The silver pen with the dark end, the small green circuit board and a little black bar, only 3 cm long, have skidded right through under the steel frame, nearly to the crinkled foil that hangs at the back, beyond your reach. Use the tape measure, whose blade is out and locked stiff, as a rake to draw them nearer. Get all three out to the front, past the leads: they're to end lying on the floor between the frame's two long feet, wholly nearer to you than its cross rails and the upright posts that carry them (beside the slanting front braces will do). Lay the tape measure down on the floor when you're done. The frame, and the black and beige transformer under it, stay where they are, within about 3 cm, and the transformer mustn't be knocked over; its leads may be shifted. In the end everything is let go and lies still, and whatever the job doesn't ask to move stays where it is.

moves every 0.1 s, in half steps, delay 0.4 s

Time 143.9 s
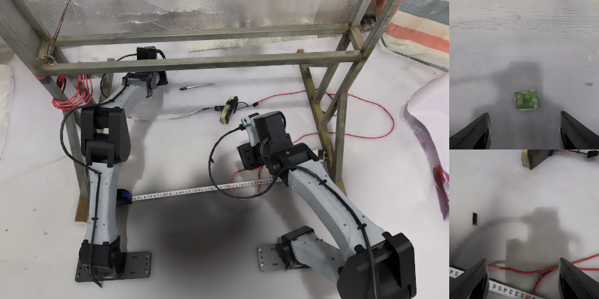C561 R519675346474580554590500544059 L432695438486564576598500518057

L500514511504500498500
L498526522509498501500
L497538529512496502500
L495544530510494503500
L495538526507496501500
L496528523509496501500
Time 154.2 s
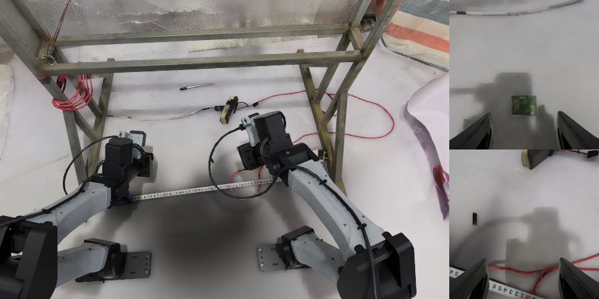C561 R519675346474580554590500544059 L436695350505570571600500494053

hold
hold
L511496528500514500500
L523492556500528500500
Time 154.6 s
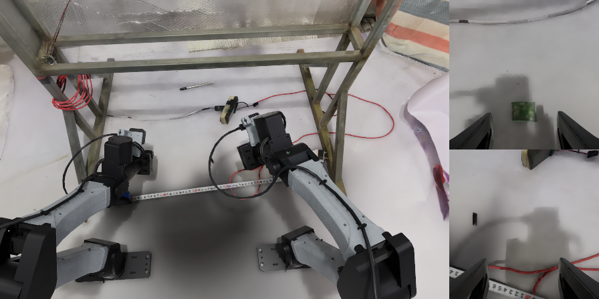C561 R519675346474580554590500544059 L436693351505569572600500493053

L525496555498528501500
L525502557499534503500
L529502561499540503500
L524504553499534503500
L526504554499536503495
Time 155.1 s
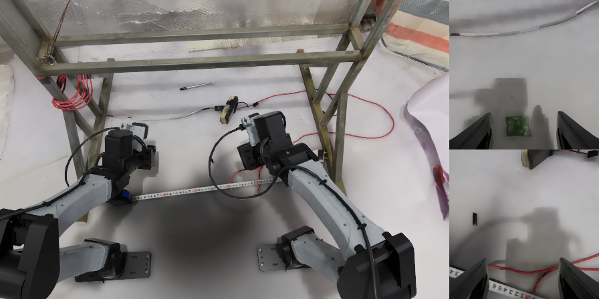C561 R519675346474580554590500544059 L439691358512568572599499485053

L529508560498538501495
L525510561498534501500
L528514562496530502500
L529518566496526502500
